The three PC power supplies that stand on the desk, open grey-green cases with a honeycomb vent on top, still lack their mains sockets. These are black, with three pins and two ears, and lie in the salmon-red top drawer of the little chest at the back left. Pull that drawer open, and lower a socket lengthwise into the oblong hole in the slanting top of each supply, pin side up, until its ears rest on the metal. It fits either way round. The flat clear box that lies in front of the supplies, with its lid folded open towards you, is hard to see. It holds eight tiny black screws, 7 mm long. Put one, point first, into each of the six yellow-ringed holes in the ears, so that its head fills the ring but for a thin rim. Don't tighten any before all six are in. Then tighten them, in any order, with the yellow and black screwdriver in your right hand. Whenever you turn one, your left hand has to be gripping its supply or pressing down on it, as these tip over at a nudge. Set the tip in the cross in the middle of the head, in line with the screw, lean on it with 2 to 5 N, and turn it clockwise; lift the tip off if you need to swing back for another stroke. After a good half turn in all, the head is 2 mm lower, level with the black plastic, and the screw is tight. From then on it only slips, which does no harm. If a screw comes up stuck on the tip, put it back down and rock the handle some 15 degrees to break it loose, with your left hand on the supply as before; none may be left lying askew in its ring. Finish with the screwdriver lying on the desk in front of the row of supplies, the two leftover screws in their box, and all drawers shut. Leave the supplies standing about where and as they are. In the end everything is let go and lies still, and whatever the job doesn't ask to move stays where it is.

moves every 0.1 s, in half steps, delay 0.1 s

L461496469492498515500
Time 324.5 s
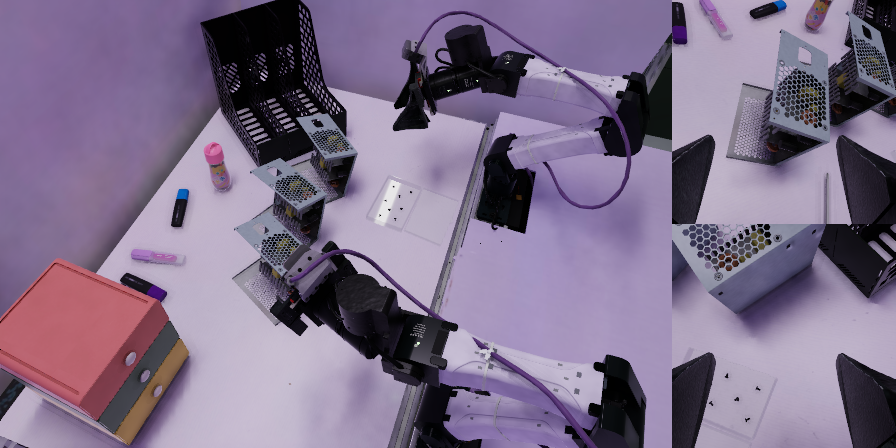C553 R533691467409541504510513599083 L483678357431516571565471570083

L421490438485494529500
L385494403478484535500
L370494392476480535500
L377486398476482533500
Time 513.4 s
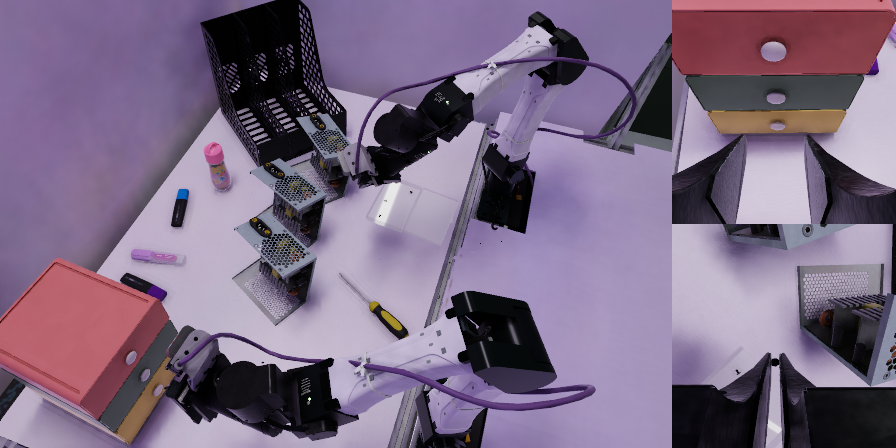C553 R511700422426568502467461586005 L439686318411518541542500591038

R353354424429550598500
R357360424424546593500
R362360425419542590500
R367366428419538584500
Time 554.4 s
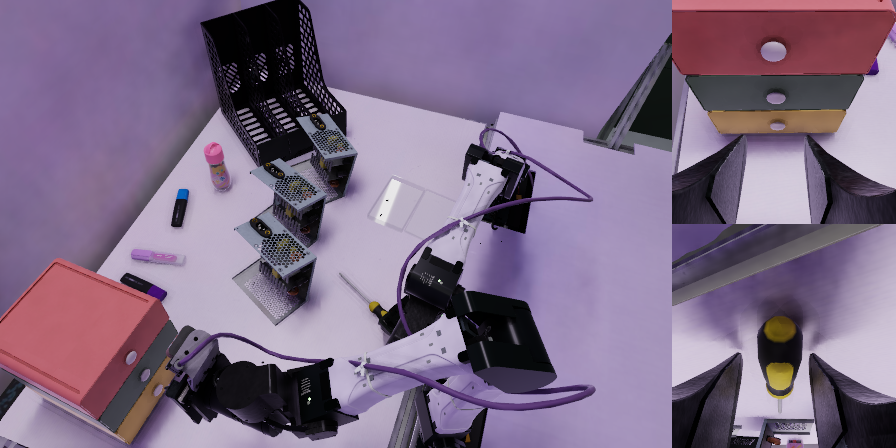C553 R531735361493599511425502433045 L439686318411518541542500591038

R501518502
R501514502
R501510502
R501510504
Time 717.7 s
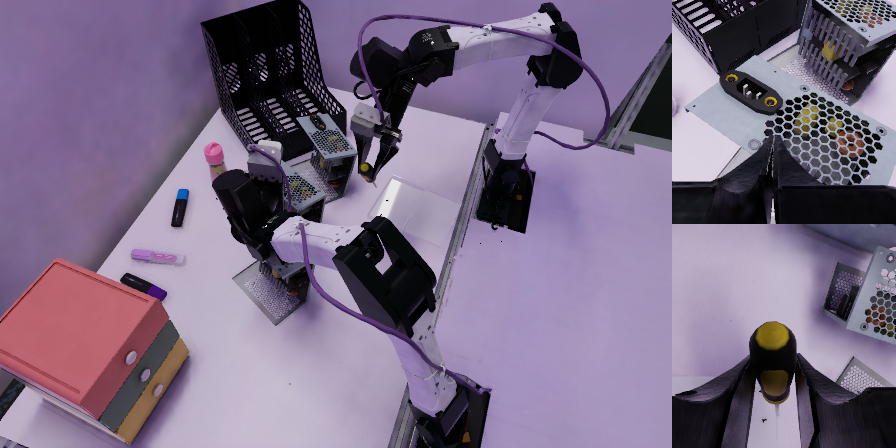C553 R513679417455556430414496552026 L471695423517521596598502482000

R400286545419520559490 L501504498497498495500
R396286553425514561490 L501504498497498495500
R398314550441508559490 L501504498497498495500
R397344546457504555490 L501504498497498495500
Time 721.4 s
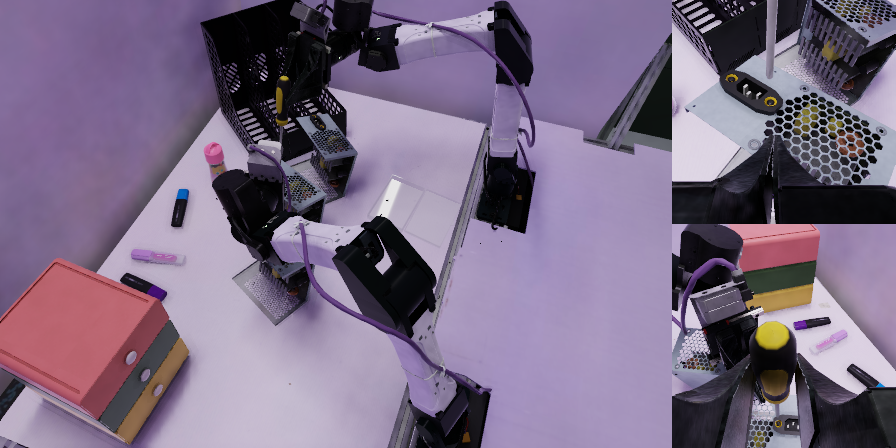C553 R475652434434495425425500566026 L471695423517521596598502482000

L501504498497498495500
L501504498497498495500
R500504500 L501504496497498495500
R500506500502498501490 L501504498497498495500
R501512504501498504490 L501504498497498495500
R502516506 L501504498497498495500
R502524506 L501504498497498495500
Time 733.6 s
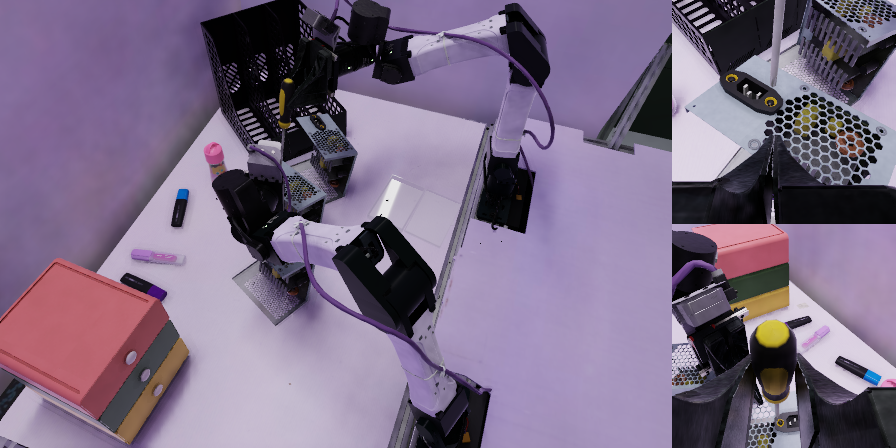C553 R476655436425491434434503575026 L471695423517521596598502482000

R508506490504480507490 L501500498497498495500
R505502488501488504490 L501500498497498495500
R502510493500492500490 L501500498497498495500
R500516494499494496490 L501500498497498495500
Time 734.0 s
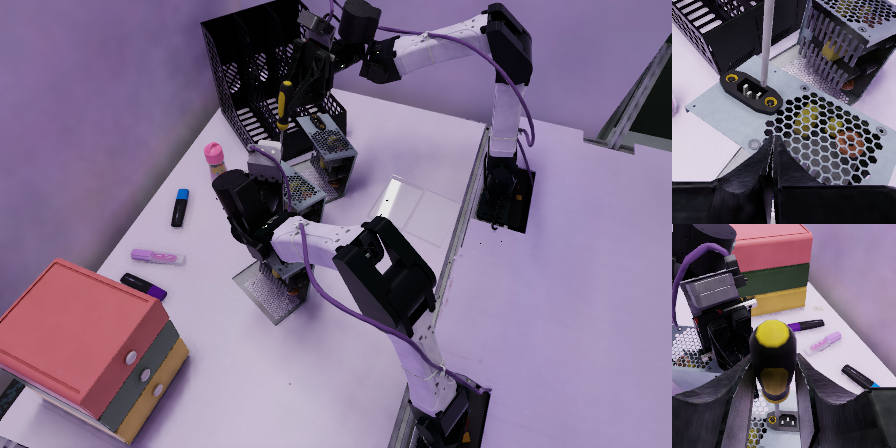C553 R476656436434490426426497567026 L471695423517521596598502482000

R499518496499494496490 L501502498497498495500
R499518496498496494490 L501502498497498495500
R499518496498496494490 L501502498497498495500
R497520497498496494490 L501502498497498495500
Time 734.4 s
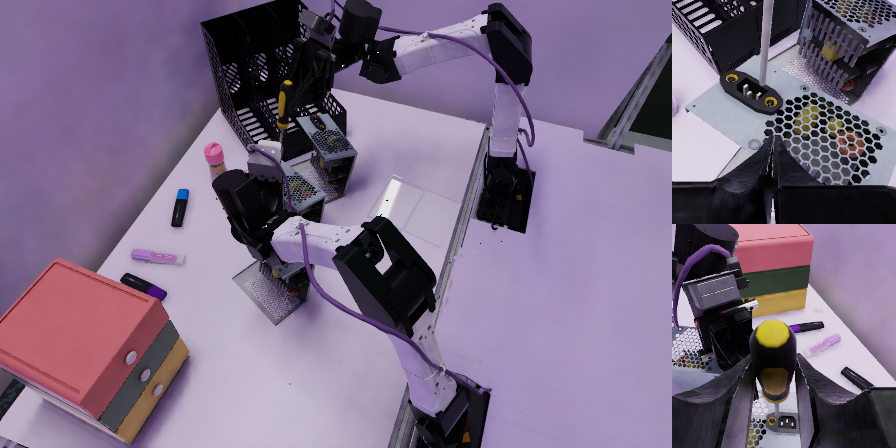C553 R476656436434489426426497567026 L471695423517521596598502482000

R499520496498496494490 L501502498497498495500
R497520497498496494490 L501502498497498495500
R497518497498496494490 L501502498497498495500
R497516497497498495490 L501502498497498495500
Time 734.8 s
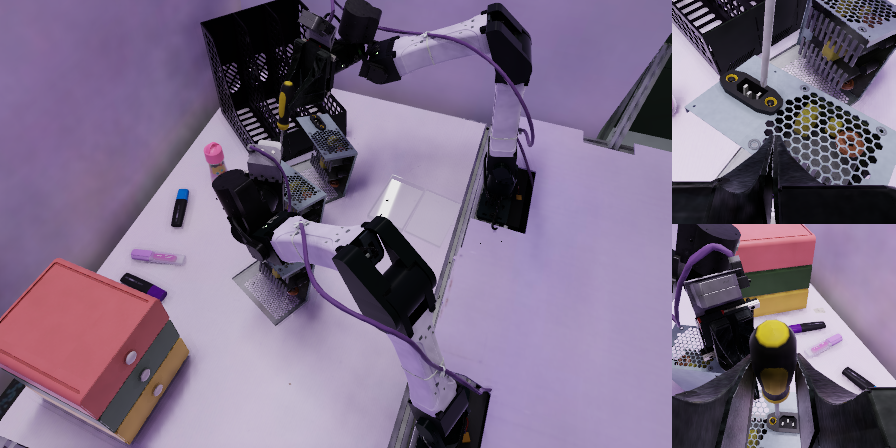C553 R476657436435490425425497566026 L471695423517521596598502482000

R499512498 L501502498497498495500
R499504498 L501502498497498495500
L501502498497498495500
L501502496497498495500
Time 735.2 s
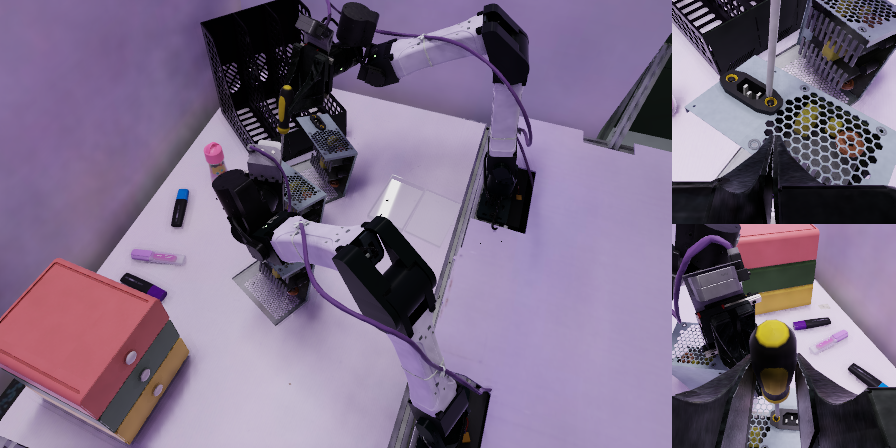C553 R476658436435490425424500565026 L471695423517521596598502482000

L501502498497498495500
L501502498497498495500
L501502498497498495500
L501502498497498495500
R503500503 L501502498497498495500
R503498505 L501502498497498495500
R503498505 L501502498497498495500
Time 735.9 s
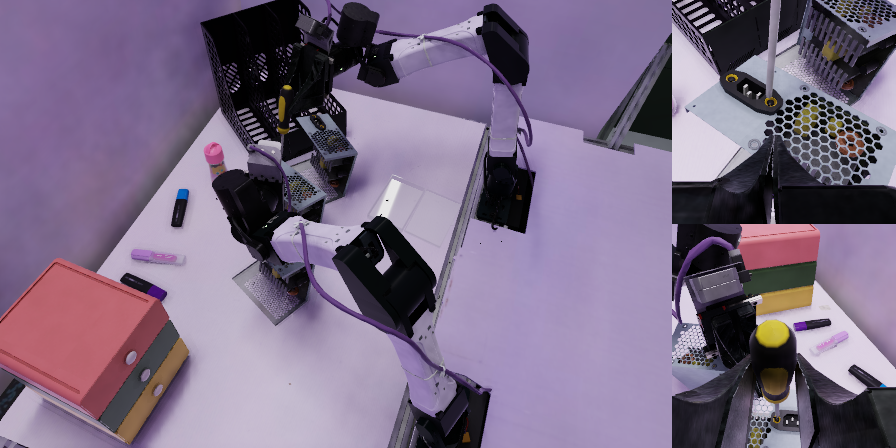C553 R476658436435490425424500565026 L471695423517521596598502482000

R503496505 L501502498497498495500
R503496505 L501502498497498495500
R503496505 L501502498497498495500
R503496505 L501502498497498495500
R503496505 L501502498497498495500
R503496503 L501502498497498495500
R504494501 L501502498497498495500
R504494501 L501502498497498495500
R504494501 L501502498497498495500
R502494501 L501502498497498495500
R502494501 L501502498497498495500
R502492501 L501502498497498495500
R502492499 L501502498497498495500
R502492499 L501502498497498495500
R502492499 L501502498497498495500
R502494499 L501504498497498495500
R502494499 L501502498497498495500
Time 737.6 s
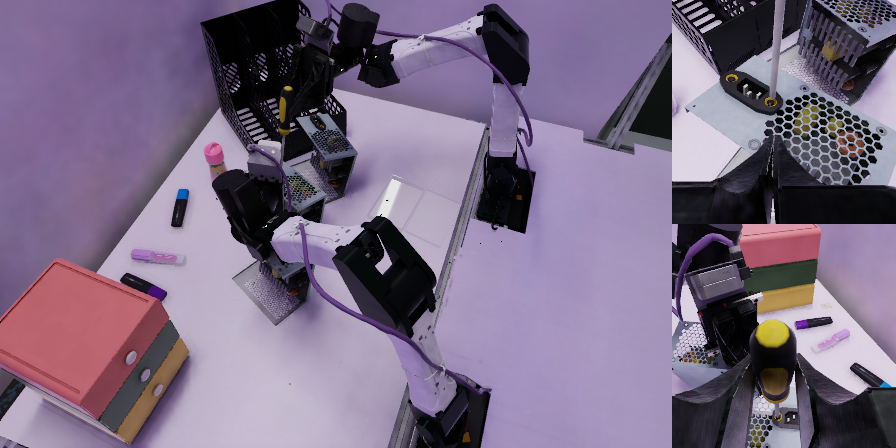C553 R477658436435490425424500565026 L471695423517521596598502482000

L501502498497498495500
L501502498497498495500
L501504498497498495500
L501502498497498495500
R499500498 L501504498497498495500
R499500496 L501504498497498495500
R499498496 L501504498497498495500
L501502498497498495500
L501502498497498495500
L501504498497498495500
L501504498497498495500
L501504498497498495500
L501504498497498495500
L501504498497498495500
L501504498497498495500
L501504498497498495500
L501504498497498495500
L501502498497498495500
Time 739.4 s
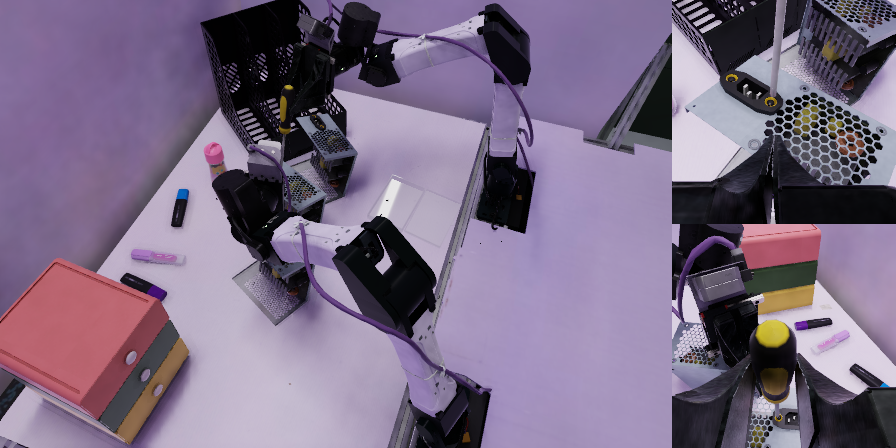C553 R477658436435490425424500565026 L471695423517521596598502482000

L501504498497498495500
L501504498497498495500
L501504498497498495500
R498496499 L501504498497498495500
L501504498497498495500
L501504498497498495500
L501504498497498495500
L501504498497498495500
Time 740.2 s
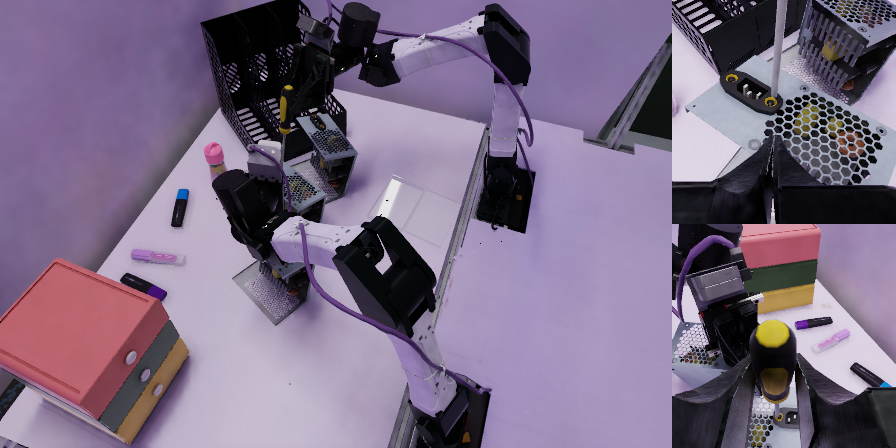C553 R477658436435490425424500565026 L471695423517521596598502482000

L501504498497498495500
L501504498497498495500
L501504498497498495500
L501504498497498495500
L501504498497498495500
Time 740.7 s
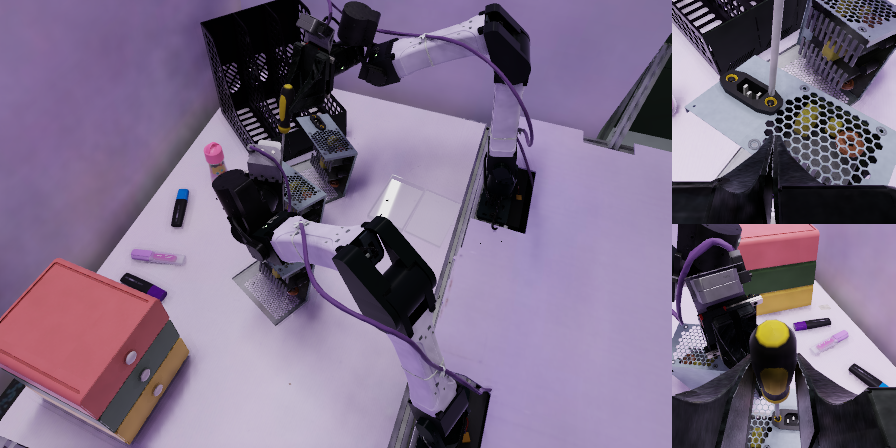C553 R477658435435490425424500566026 L471695423517521596598502482000

L501504498497498495500
L501504498497498495500
L501504498497498495500
R494514502501500498490 L501504498497498495500
R488530503500500494490 L501504498497498495500
R486562502497502482490 L501504498497498495500
R485590500496506470490 L501504498497498495500
R484596500496516468490 L501504498497498495500
R484598502496524468490 L501504498497498495500
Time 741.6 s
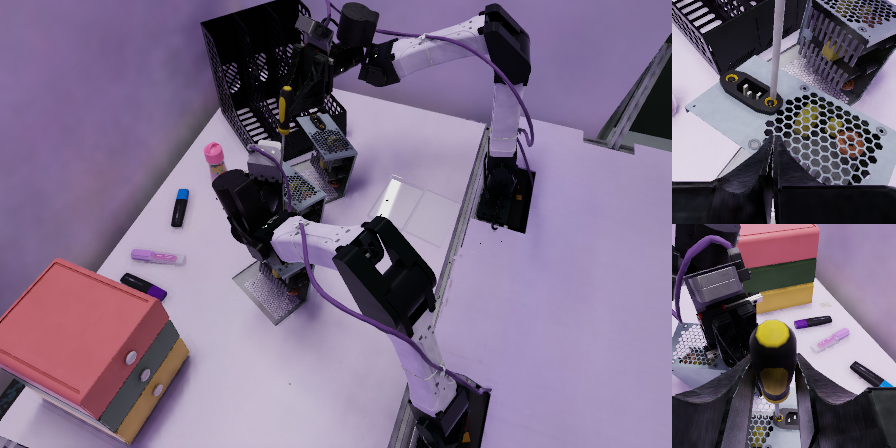C553 R476659435433492426426503567026 L471695423517521596598502482000

R487598506496538468490 L501504498497498495500
R488604509495548466490 L501504498497498495500
R490608511496554464490 L501504498497498495500
R491612513497556459490 L501504498497498495500
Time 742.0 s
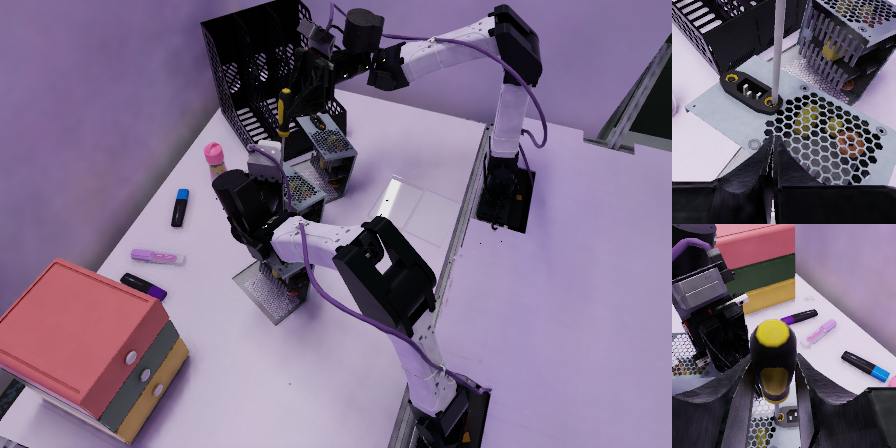C553 R475659435421492440439506579026 L471695423517521596598502482000

R492616515497556457490 L501504498497498495500
R494620516496558455490 L501504498497498495500
R496624518494558456490 L501504498497498495500
R499626519494556454490 L501504498497498495500
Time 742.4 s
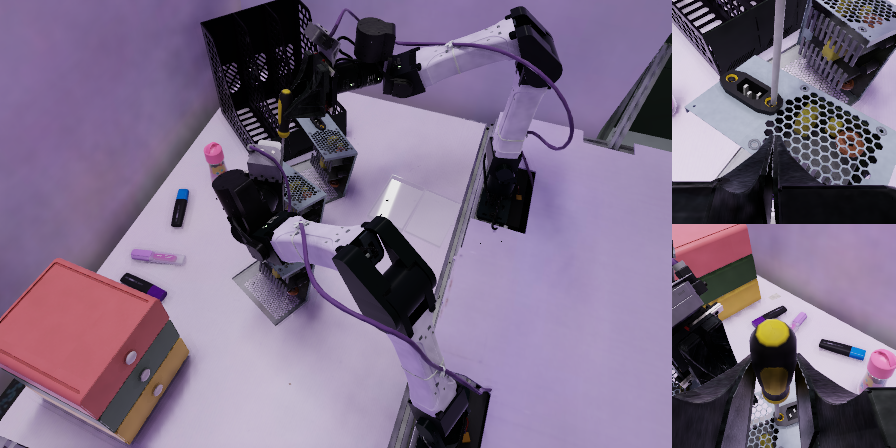C553 R475659435408494462462510592026 L471695423517521596598502482000

R501624518496556455490 L501504498497498495500
R501620520496556455490 L501504498497498495500
R503620520496556455490 L501502498497498495500
R506622521497556457490 L501504498497498495500
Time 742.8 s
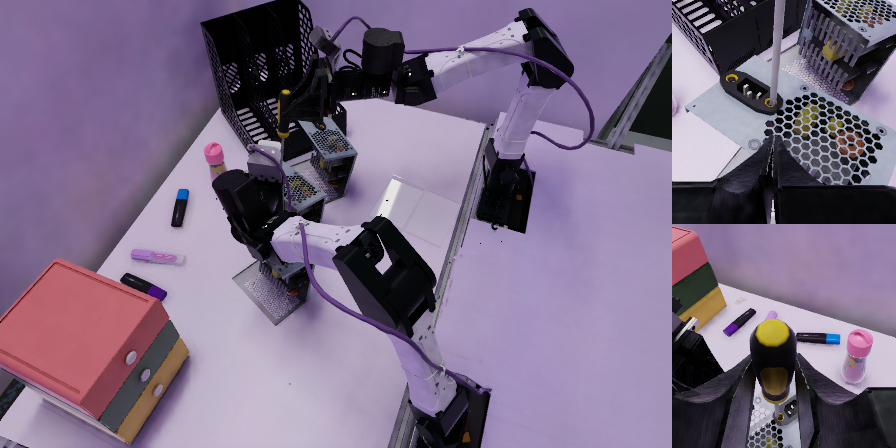C553 R475659435401497483483513598026 L471695423517521596598502482000

R506620521499556457490 L501502498497498495500
R503620520499554457490 L501502498497498495500
R503616518501554456490 L501502498497498495500
R502612516501554458490 L501502498497498495500
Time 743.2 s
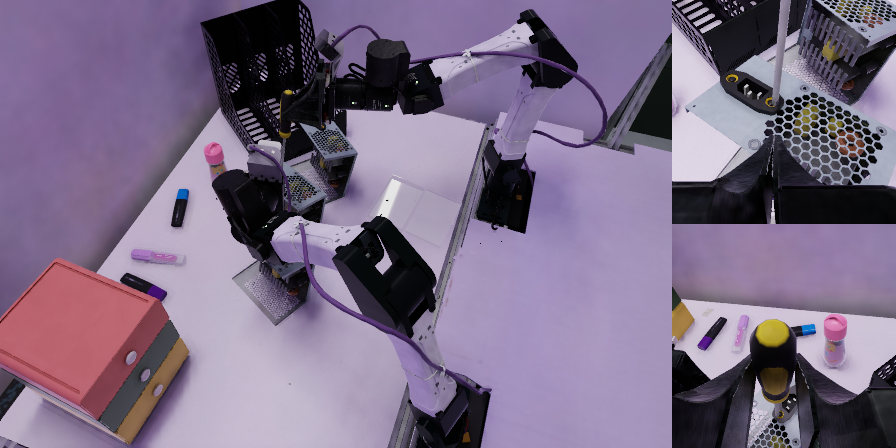C553 R476660436401501511511518598026 L471695423517521596598502482000

R502608514502552460490 L501502498497498495500
R504606514502552462490 L501502498497498495500
R505602511503552464490 L501502498497498495500
R505598509503550464490 L501502498497498495500
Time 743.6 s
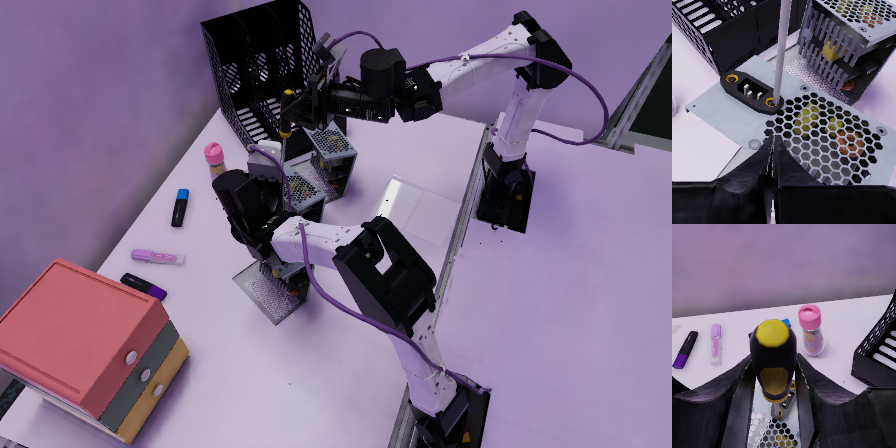C553 R476660437406506535535520591026 L471695423517521596598502482000

R504594507503550466490 L501502498497498495500
R503592503504548468490 L501502498497498495500
R500588500504540470490 L501502498497498495500
R497584497503532472490 L501502498497498495500
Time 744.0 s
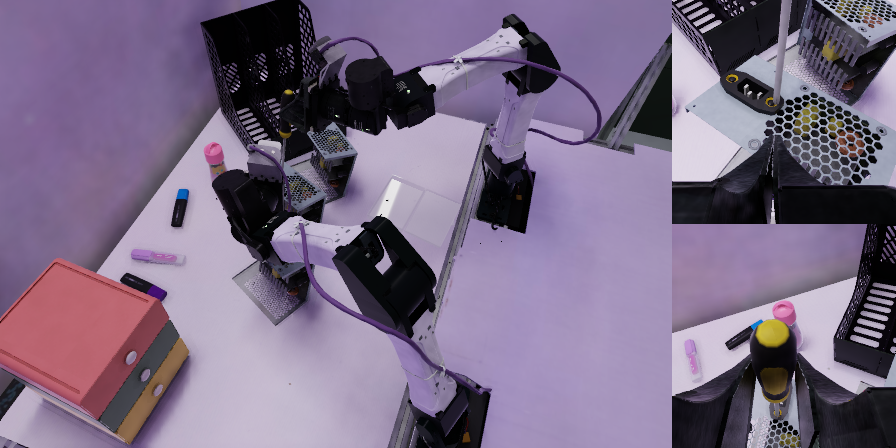C553 R476660437417510555556520580026 L471695423517521596598502482000

R496562499501520481490 L501502498497498495500
R496540501497512490490 L501502498497498495500
R505512505496506501490 L501502498497498495500
R510486508494504508490 L501502498497498495500
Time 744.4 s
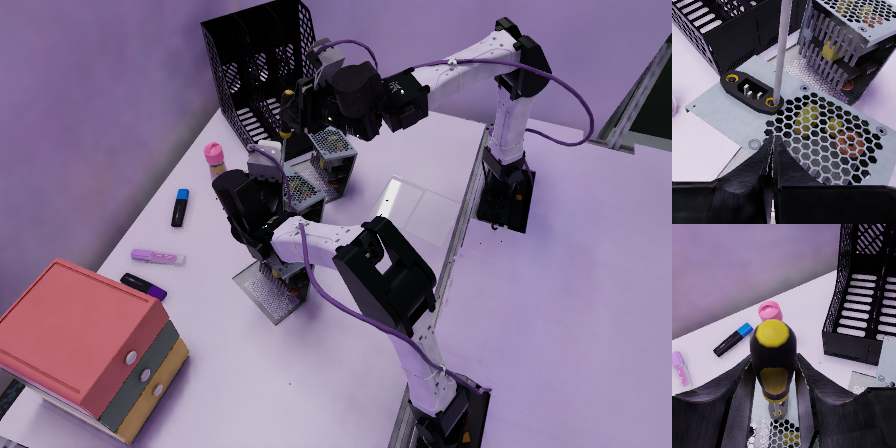C553 R476660438423512562563521574026 L471695423517521596598502482000

R519470509493504512490 L501502498497498495500
R526452514492502517490 L501502498497498495500
R524460512492502515490 L501500498497498495500
R515482508494502510490 L501500498497498495500
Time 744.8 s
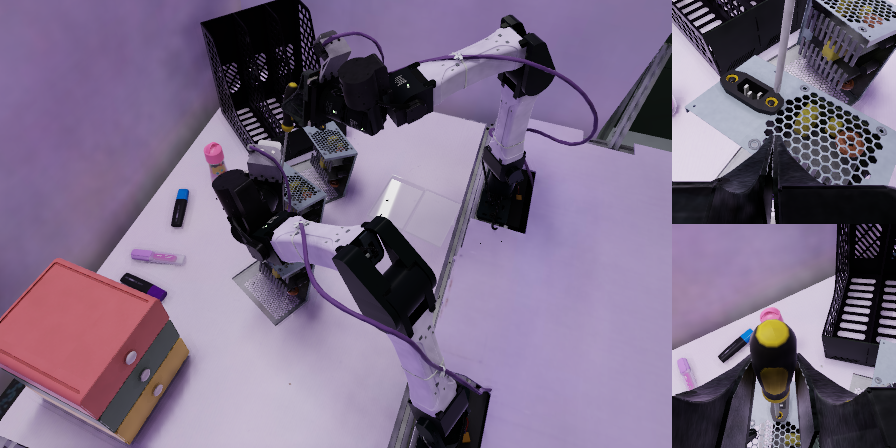C553 R479653439422509562562527574026 L471695423517521596598502482000

R501512502 L501500498497498495500
R491534496 L501500498497498495500
R500500500500500500490 L501500498497498495500
L501500498497498495500
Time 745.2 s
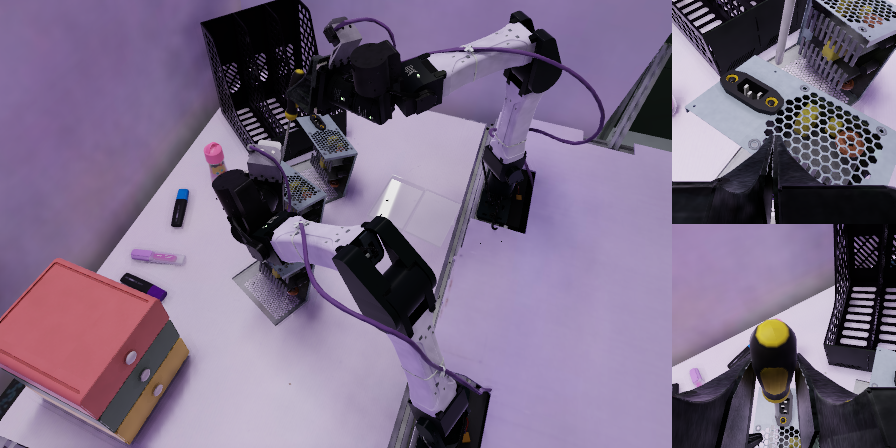C553 R481650440423508563562529573026 L471695423517521596598502482000

L501500498497498495500
L501500498497498495500
L501500498497498495500
L501500498497498495500
L501500498497498495500
L501498498497498495500
L501498498497498495500
L501498498497498495500
L501498498497498495500
L501500498497498495500
R487482497503498489490 L501498498497498495500
R474464495507496480490 L501500498497498495500
R477456498513466486490 L501500498497498495500
R484484500520438490490 L501498498497498495500
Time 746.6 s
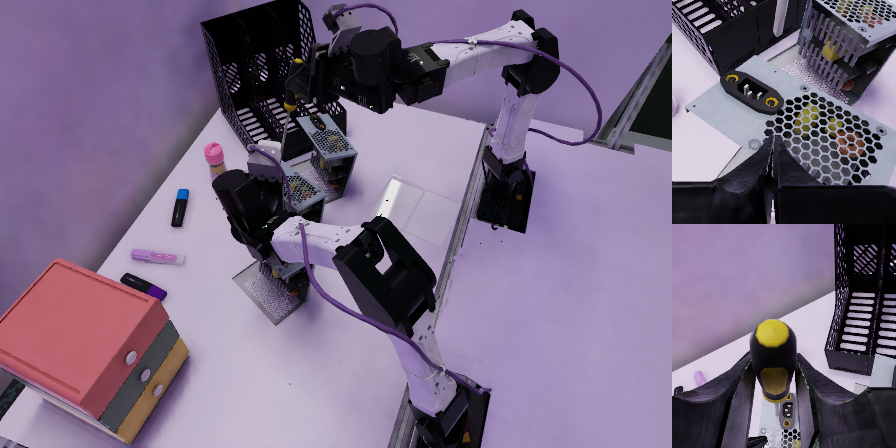C553 R480641439422507562561530573026 L471695423517521596598502482000

R495526503529412492490 L501486498497498495500
R497506503528400505490 L501476498497498495500
R496472485522388519490 L501460498497498495500
R496460468519380526490 L501444498497498495500
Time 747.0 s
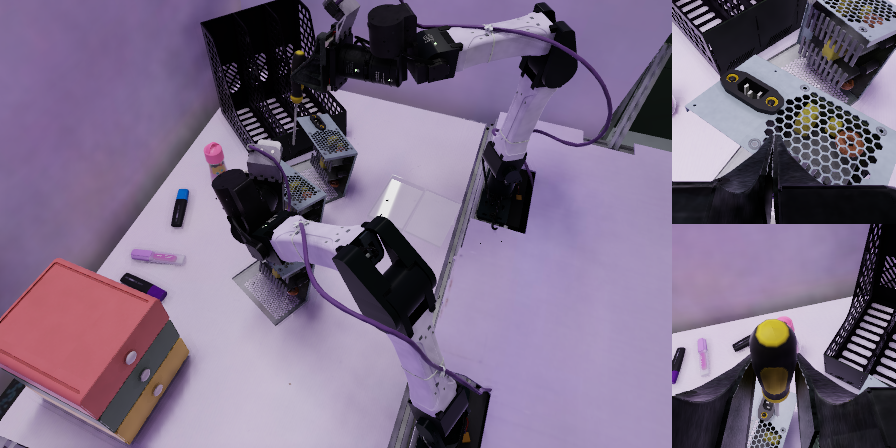C553 R482643445407508536537520591026 L471695423517522596598501482000

R496470455521374525490 L503432497
R499482451525370524490 L504422499
R506490447525366524490 L509422502505504503500
R515490448525362524490 L514422505510506506500
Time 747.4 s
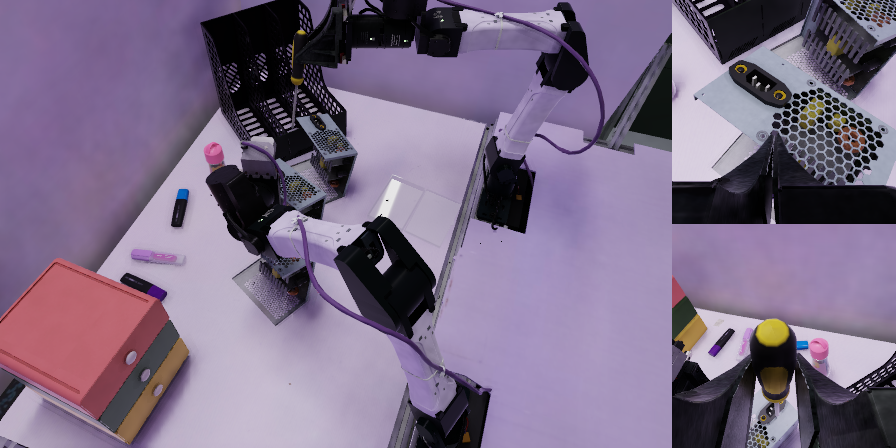C553 R483635448401496485485515598026 L469694422514527595599495487000

R512502451522388519490 L517424508512508507500
R510502454516418514490 L519424509513510509500
R516496458512446513490 L519424509513508509500
R515488465510466514490 L519424509513510509500
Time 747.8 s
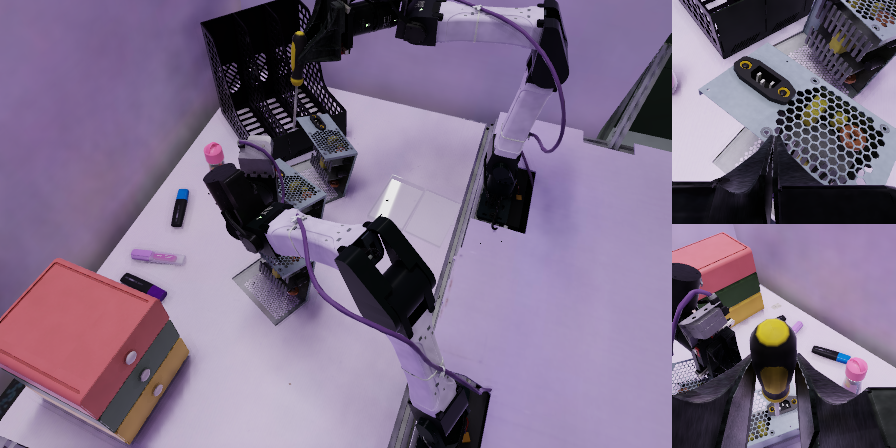C553 R483637446413495451450510586026 L469694422513528595599494488000

R507488480507480512490 L519424509515510510500
R499492490505488509490 L519424509515510510500
R497496495504492507490 L519428509515510510500
R494498500503494505490 L517442510513510509500
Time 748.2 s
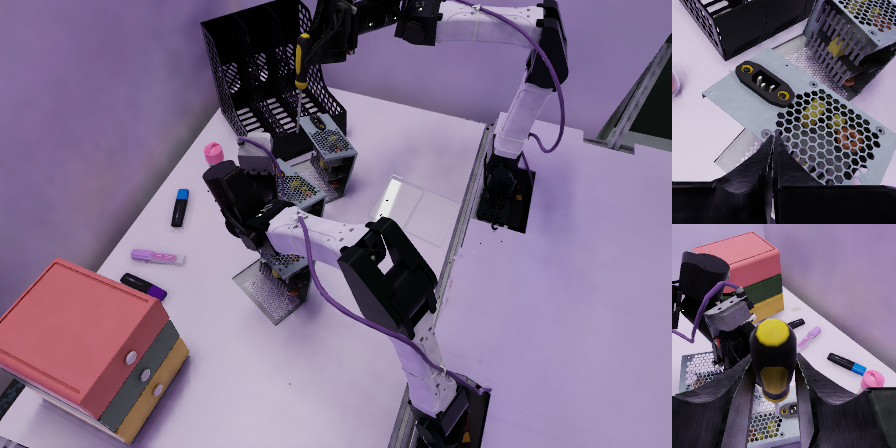C553 R485635442419492442441506581026 L469689422513526596599496487000

R492504502 L515466508510508506500
R491510505 L510494506504506501500
R493510506 L503512505
R497506505 L501516504
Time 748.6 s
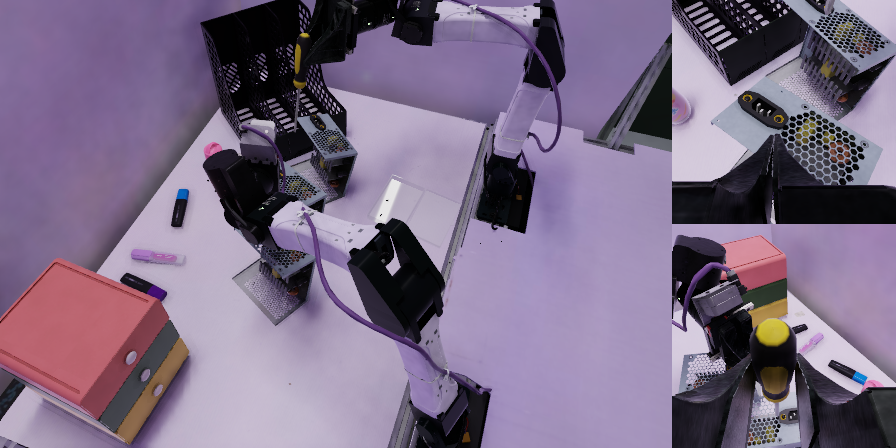C553 R485635441421491439439504579026 L470683422516522596599500484000

R499504504 L501516504
R499504502 L501518504
L501520502
L501520502
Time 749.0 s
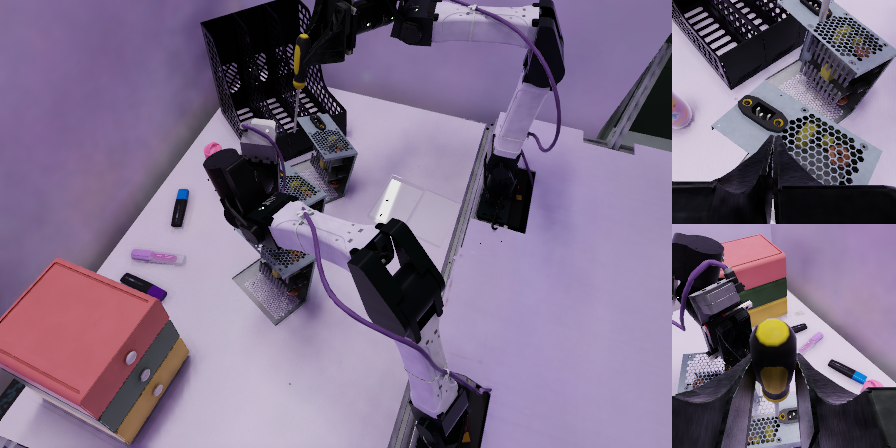C553 R485635441421492439439504579026 L470682422516521596599501483000

L498522501
L498522499495498497500
L498520499
L498518499
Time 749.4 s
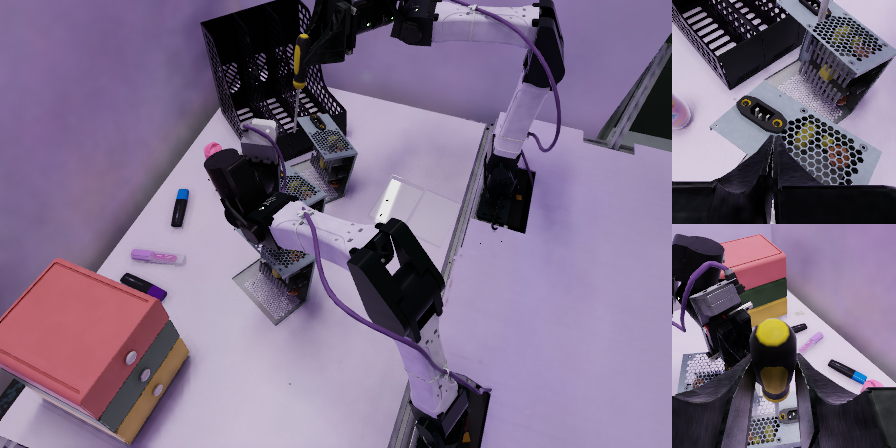C553 R485635441421492439439504579026 L470683423516522596599500483000

L498510499
L498506499
hold
hold
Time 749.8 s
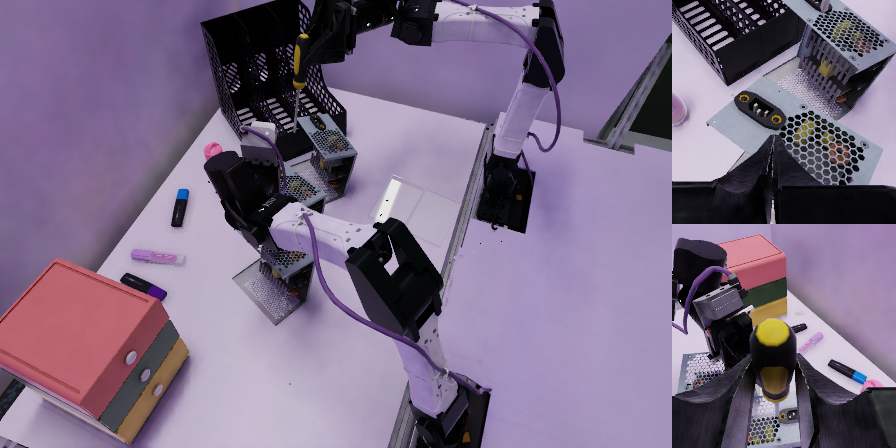C553 R485635441421492439439504579026 L470684423516522596599499484000

hold
hold
hold
hold
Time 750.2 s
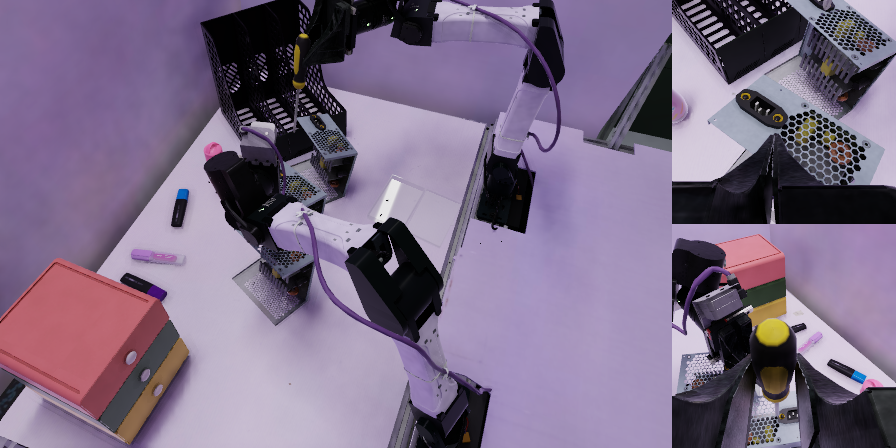C553 R484635442421492440439504579026 L470685423515523596599499484000

hold
hold
hold
L480480449510474508500
L460464397517448516500
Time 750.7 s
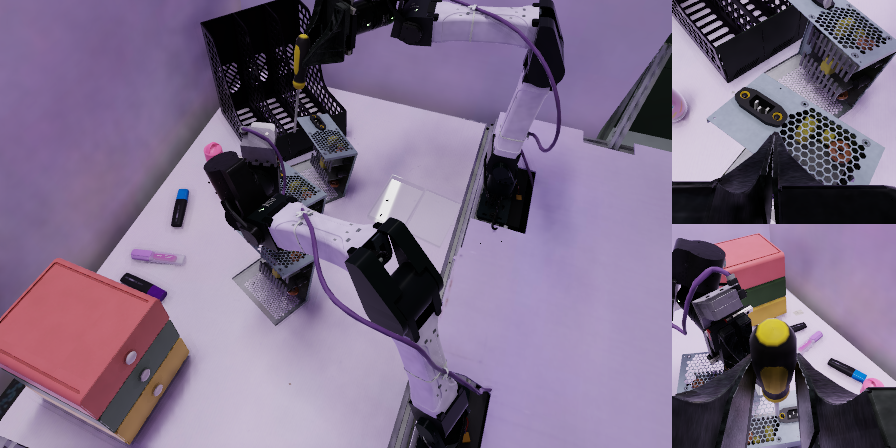C553 R484635442421492440439505579026 L470686422515523596599499485000

L460460360519438518500
L450416354526438526500
L454402384527450530500
L469426407523460525500
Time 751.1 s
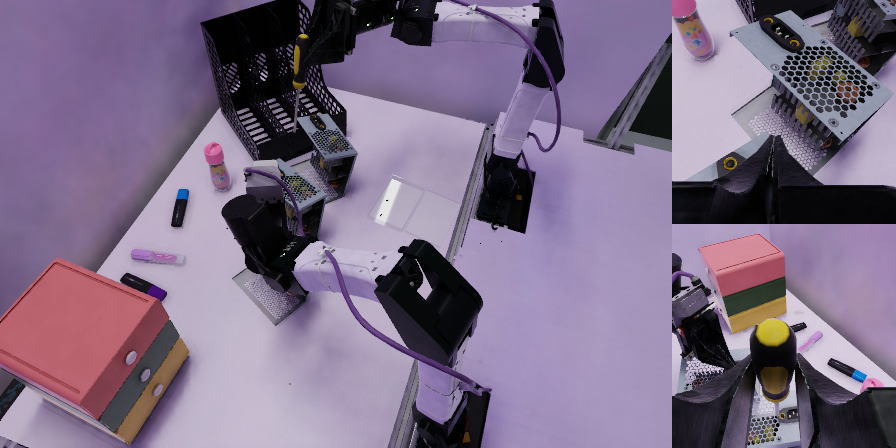C553 R484635442421492440439505579026 L468687400487522597599502513000

L479454431516470514500
L483470438513474509500
L486478450507480504500
L490484455505482503500
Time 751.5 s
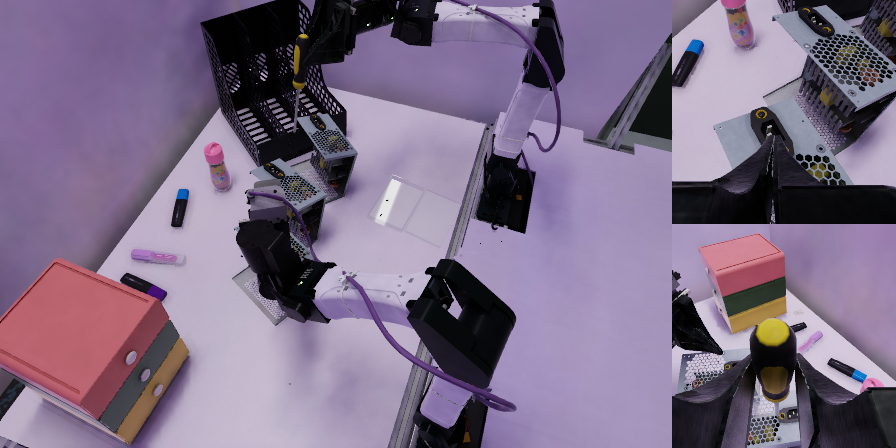C553 R484635442421492440439505579026 L467687392476519595597504523000

L494494469503488497500
L498510476500492492500
L498508484500494492500
L496506486500494492500
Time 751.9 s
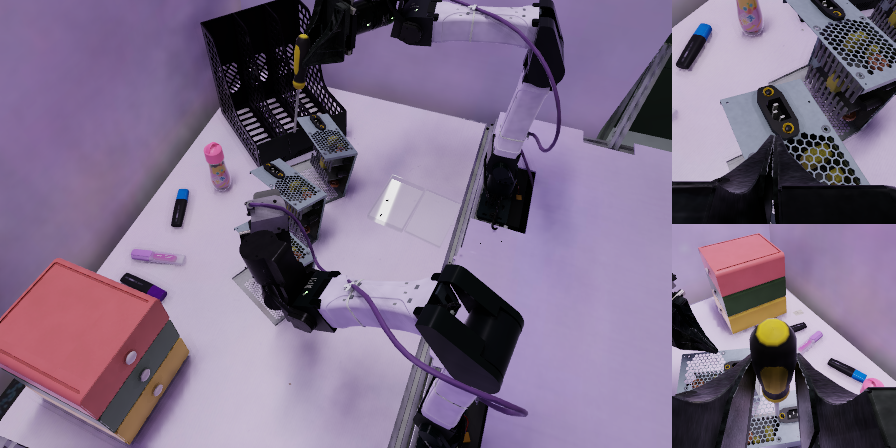C553 R484635442421492440439505579026 L467690388473521594596502527000

L495502489500494494500
L495500489501494496500
L493498489
L494496491
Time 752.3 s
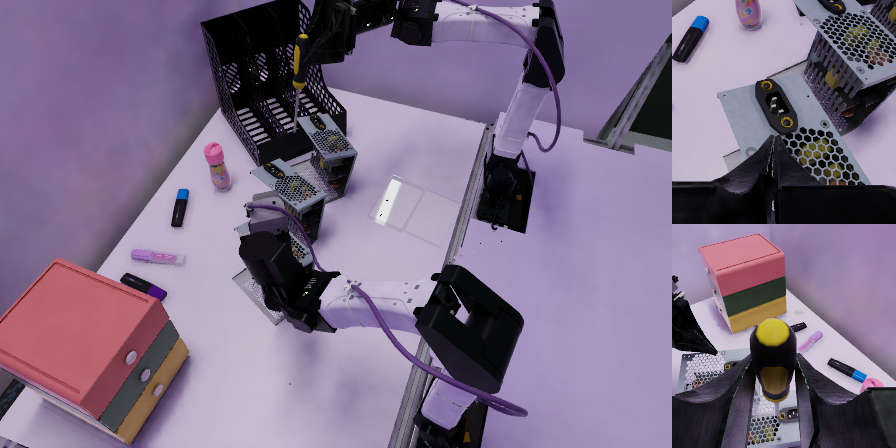C553 R484635442421492440439505579026 L467691388473522594596501528000

L494496491
L494494491
L495494491
L496494493
L499492496
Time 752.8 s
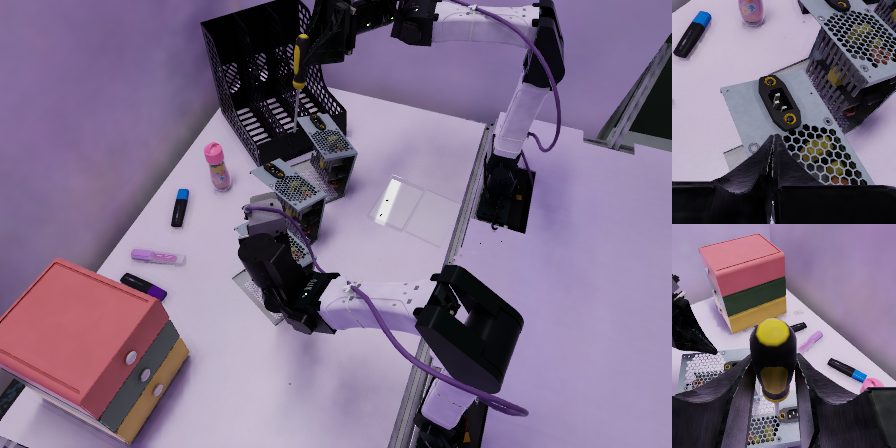C553 R484635442421492440439505579026 L467691386471523593595499530000

L500490500
L500488500
L500488500
L500488500
